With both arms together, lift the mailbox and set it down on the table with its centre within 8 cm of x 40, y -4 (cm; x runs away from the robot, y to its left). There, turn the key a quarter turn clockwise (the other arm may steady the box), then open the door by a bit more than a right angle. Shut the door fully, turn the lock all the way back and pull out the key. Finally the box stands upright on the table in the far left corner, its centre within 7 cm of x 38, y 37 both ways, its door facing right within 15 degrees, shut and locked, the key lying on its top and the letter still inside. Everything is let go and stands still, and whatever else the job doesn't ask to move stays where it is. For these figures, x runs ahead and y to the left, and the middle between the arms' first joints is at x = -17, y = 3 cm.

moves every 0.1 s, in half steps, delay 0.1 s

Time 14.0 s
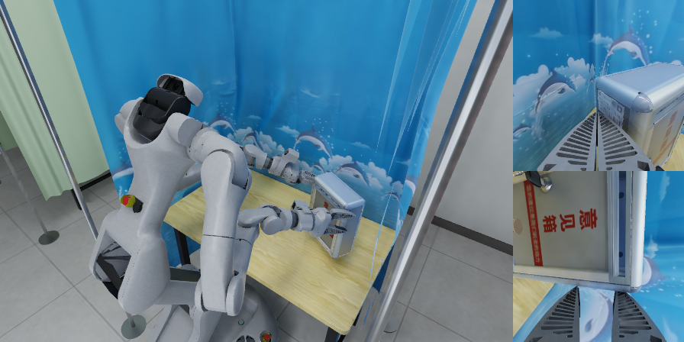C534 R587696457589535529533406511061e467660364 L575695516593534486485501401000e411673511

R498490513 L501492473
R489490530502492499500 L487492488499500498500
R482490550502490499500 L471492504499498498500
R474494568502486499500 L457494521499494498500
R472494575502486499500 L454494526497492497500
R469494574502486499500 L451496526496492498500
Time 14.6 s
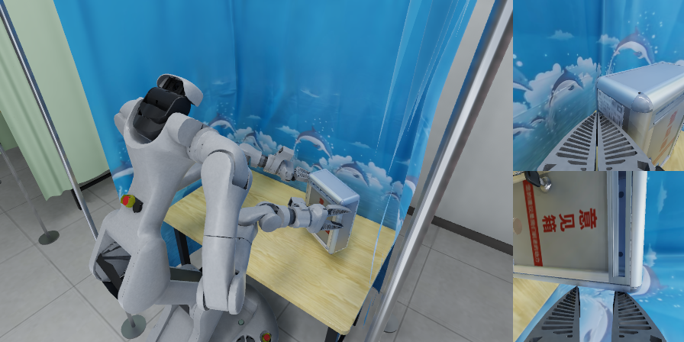C534 R584696464588535533532406513061e468662365 L568695523594534491490501401000e406674510

R470494576502486499500 L451496526497492500500
R473492576502486499500 L453494525499492498500
R472492577502484499500 L454494526497492497500
R473492579502484499500 L455494528497492497500
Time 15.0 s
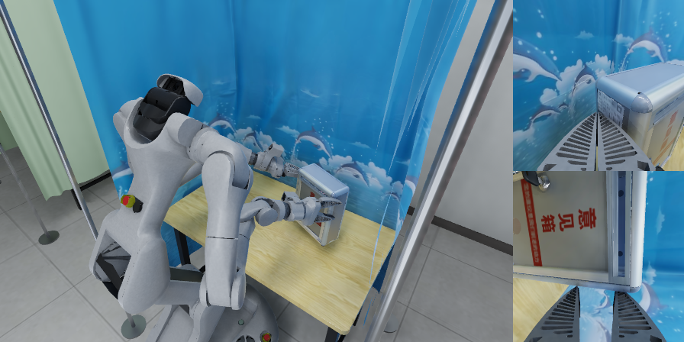C534 R578696476585535540532406515061e468665370 L558695534594534500499502400000e398675507

R473490582502486499500 L458494528497492497500
R474490583502486499500 L461492531497492497500
R476490585502484499500 L462492533497492497500
R478490585502484499500 L464492531497492497500
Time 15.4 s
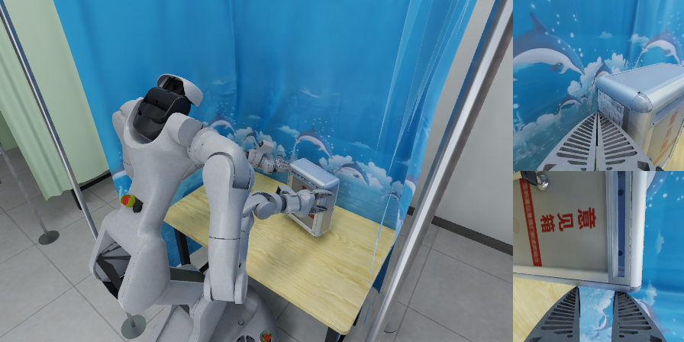C534 R574696490581535546531406517061e469668376 L548695545594534508508502400000e391675504

R478490585502486499500 L467494532497492497500
R480490586503486497500 L471492533497492497500
R481490588503486497500 L472492535497492497500
R481490588502486499500 L473492534497492497500
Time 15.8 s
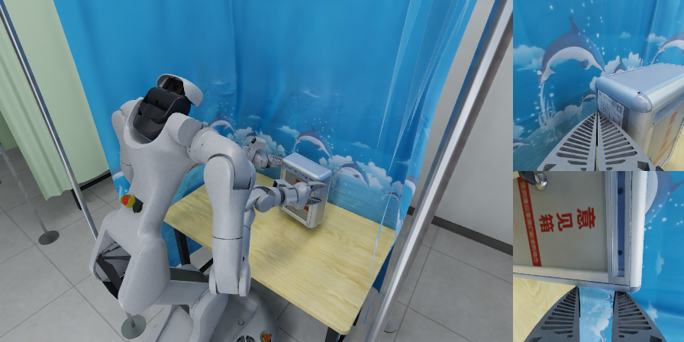C534 R571696504578535552529406520061e472672383 L540695556593534517517501401000e386675503

R481490588502484499500 L475494535497492497500
R481488588502484499500 L476492534497492497500
R480490586502486499500 L478492535497492497500
R478492588502486499500 L478494535497492497500
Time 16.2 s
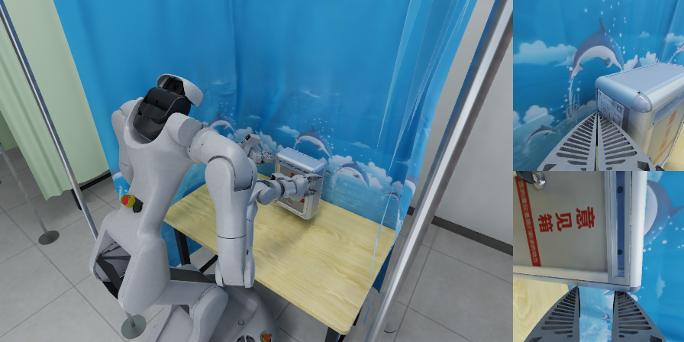C534 R568696518573535558527406522061e475675391 L533695568591534525526501403000e384674502

R480492584502486499500 L482494531497492497500
R484494558502490499500 L494494511
R484512540501492502500 L500512497
R484528530501492502500 L503526492497502497500
